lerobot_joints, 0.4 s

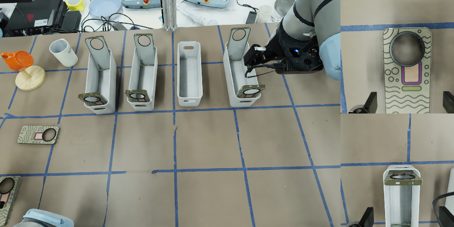R joints 86 -84 100 -115 -90 176, 565 -275 236, 13 0 -99, 1 100 0, 87. L joints -18 -79 -146 -45 89 73, 215 608 49, 0 0 -100, -1 -100 0, 88. Camera 224 -14 693, 42 4 -91, -2 -100 -5
{"right_j1.pos": 86.2, "right_j2.pos": -84.5, "right_j3.pos": 100.3, "right_j4.pos": -114.9, "right_j5.pos": -89.6, "right_j6.pos": 176.4, "right_grip.pos": 99, "left_j1.pos": -18.0, "left_j2.pos": -78.9, "left_j3.pos": -146.1, "left_j4.pos": -45.2, "left_j5.pos": 89.3, "left_j6.pos": 72.8, "left_grip.pos": 100}

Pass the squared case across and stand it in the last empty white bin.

{"right_j1.pos": 86.1, "right_j2.pos": -85.1, "right_j3.pos": 101.3, "right_j4.pos": -116.1, "right_j5.pos": -88.7, "right_j6.pos": 174.8, "right_grip.pos": 100, "left_j1.pos": -18.4, "left_j2.pos": -83.0, "left_j3.pos": -147.6, "left_j4.pos": -39.5, "left_j5.pos": 89.3, "left_j6.pos": 72.5, "left_grip.pos": 100}
